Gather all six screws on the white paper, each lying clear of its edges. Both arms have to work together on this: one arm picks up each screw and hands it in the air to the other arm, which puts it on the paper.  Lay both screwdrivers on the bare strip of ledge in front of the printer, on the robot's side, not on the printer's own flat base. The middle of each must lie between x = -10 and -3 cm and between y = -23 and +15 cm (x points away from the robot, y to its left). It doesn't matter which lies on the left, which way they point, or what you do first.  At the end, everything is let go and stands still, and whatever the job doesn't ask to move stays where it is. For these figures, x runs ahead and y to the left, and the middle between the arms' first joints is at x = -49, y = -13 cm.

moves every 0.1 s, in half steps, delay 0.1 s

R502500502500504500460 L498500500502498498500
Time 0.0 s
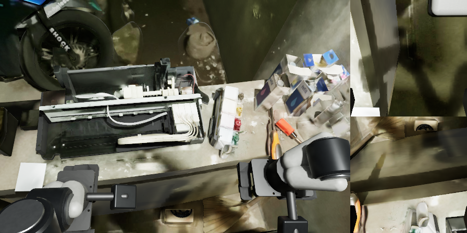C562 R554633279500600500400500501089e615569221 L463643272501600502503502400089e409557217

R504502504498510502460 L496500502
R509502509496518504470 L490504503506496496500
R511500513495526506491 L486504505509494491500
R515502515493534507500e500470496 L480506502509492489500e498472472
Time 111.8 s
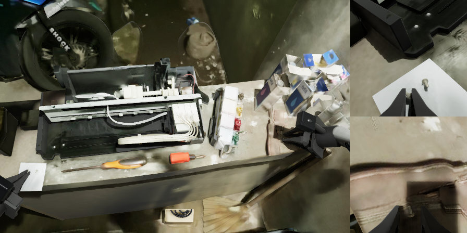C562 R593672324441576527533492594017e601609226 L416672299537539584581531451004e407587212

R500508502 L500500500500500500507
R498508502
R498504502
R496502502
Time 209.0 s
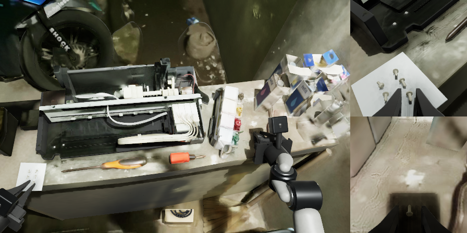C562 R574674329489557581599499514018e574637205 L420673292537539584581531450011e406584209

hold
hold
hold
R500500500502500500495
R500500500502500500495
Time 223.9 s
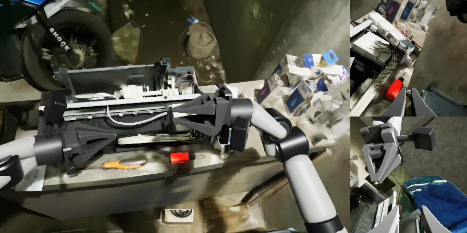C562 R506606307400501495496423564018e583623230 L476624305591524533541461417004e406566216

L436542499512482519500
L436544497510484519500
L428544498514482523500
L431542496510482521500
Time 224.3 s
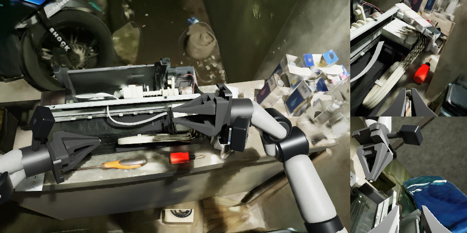C562 R506606307400501495496423564018e583623230 L467631304584531545553474419004e405565212

L429546496510482521500
L424546500514480523500
L430544498510482519500
L429546494508484519500
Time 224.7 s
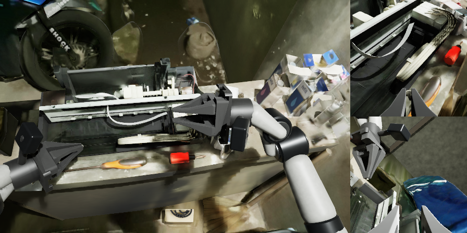C562 R506606307400501495496423564018e583623230 L456639304574536557564488424004e405565210

L425544496512482523500
L429542494510482521500
L431544492510484519500
L425544494514482523500
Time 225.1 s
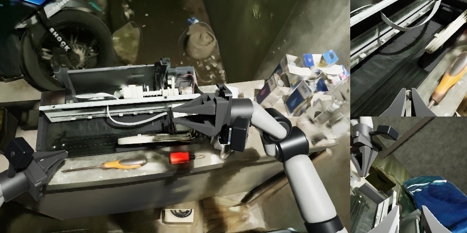C562 R506606307400501495496423564018e583623230 L445647303562539568573503432004e405568209

L431540496510482521500
L437538493510484519500
L433540493514484521500
L435542491510486519500
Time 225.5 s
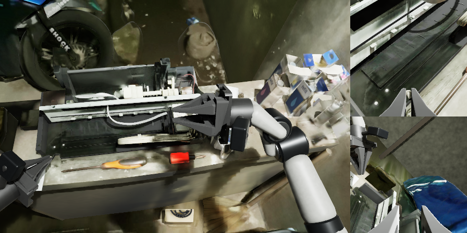C562 R506606307400501495496423564018e583623230 L434653302550540577578516440004e404571209

L441542485507488515500
L437536485511488513500
L438536481507490513500
L452538476503494510500
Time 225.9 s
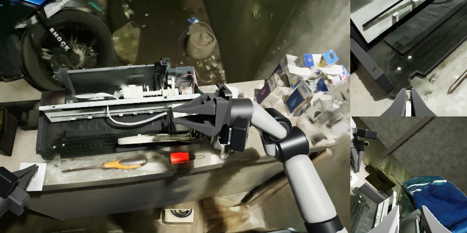C562 R506606307400501495496423564018e583623230 L424662299541539582581526447004e405576209

L462528481502496506500
L465526485502496506500
L469522485502496506500
L473514490502496506500
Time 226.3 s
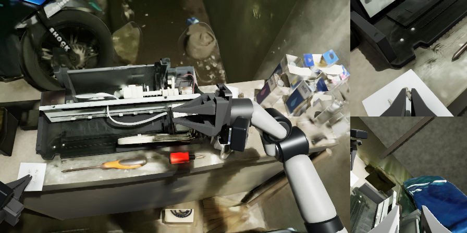C562 R506606307400501495496423564018e583623230 L420668295538539584581529449004e405580209

L477510494
L478510496
L477510494
L479510494
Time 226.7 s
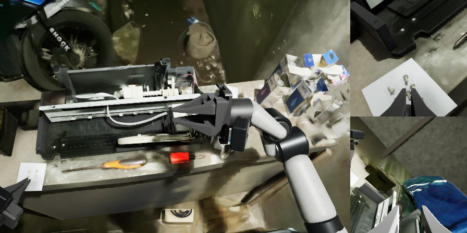C562 R506606307400501495496423564018e583623230 L418670293537539584582529450004e405583208

L480510496
L482506495
L484506495
L484508497
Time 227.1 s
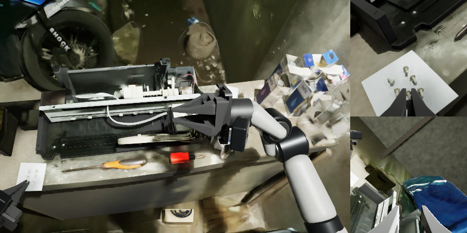C562 R506606307400501495496423564018e583623230 L417672292537539585582530451004e406584208

L484506499
L486502499
L486500499
L486500499
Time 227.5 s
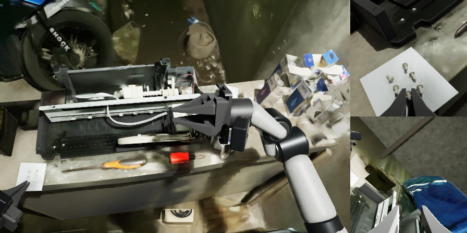C562 R506606307400501495496423564018e583623230 L417673292537539585582530451004e406585208

L486500499
L486500499
L490500499
L494500498
L496498500
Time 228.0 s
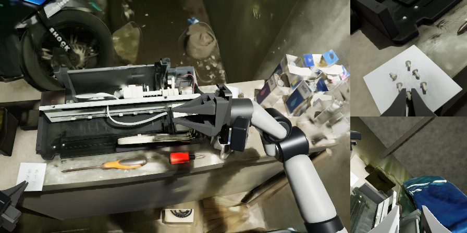C562 R506606307400501495496423564018e583623230 L416673292536539585582531451004e406585208

L496498500
L496500500
L496500500
L496498500
L496498500
L496500500
hold
L496500500
L494500500
L494498500
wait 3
L500500500500500500514
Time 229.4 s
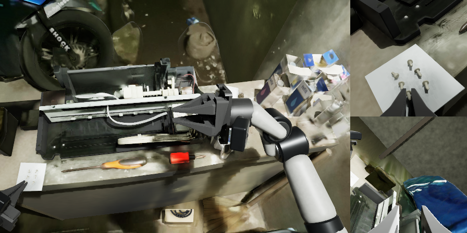C562 R506606307400501495496423564018e583623230 L415673293536539585581531451004e406585208

L500500500500500500508
hold
hold
hold
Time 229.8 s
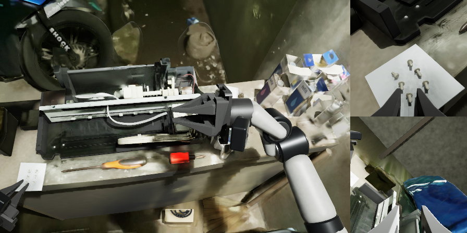C562 R506606307400501495496423564018e583623230 L415673293536539585581531451012e406585208

hold
R502494494500500500540 L500492498
R503490488500500500540 L502484496
R506478473500500502528 L499468486
R511474465498500502508 L498460480
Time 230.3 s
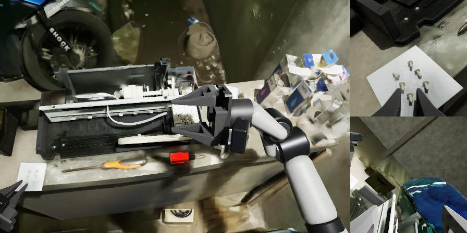C562 R505603305400501495496422563056e584623228 L416671292537539584581531450012e405582208

R512466453 L495452466500500500540
R514462447 L495444460500500500540
R512466449 L495450458500498500534
R511474457 L493456464502498502514
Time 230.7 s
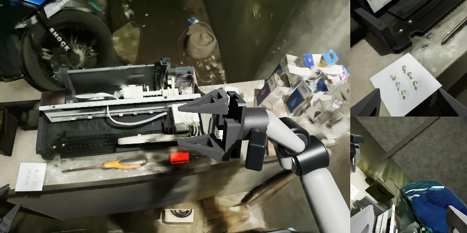C562 R507595296400500494496422562060e590622222 L416662284538540584581530449050e404572205

R508484471 L496470474500498502505
R504488480 L499478482
R503496490 L499488492
R502498496 L500494498
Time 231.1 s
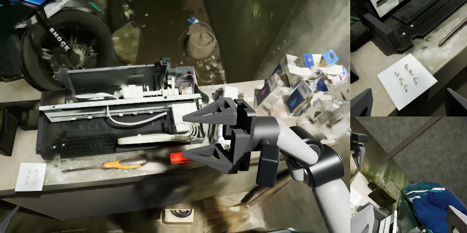C562 R508592290400501494496422563060e593621218 L415656280536540584581531450059e403566203

hold
hold
hold
hold
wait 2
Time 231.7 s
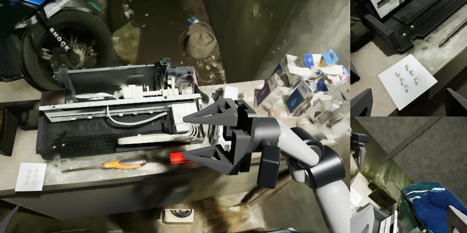C562 R509592290400500494496423563060e594621217 L415656279536540584581531451059e403565202

hold
hold
hold
hold
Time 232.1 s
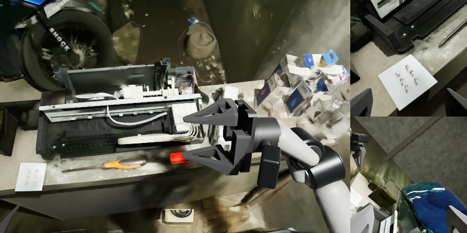C562 R509592290400500495496423563060e594621217 L415656279536540584581531451059e403565202

hold
hold
hold
hold
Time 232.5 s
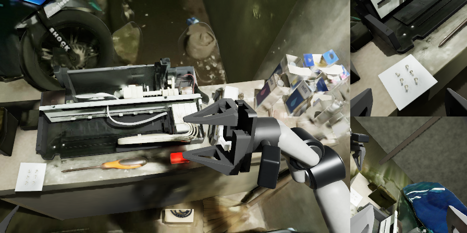C562 R509592290400500495496423563060e594621217 L415656279536540584581531451059e403565202

hold
hold
hold
hold
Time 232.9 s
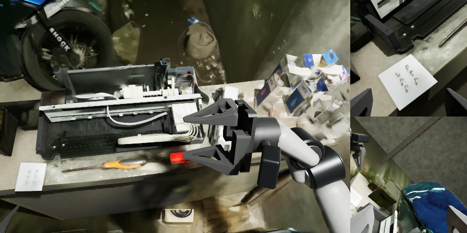C562 R509592290400500495496423563060e594621217 L415656279536540584581531451059e403565202

done
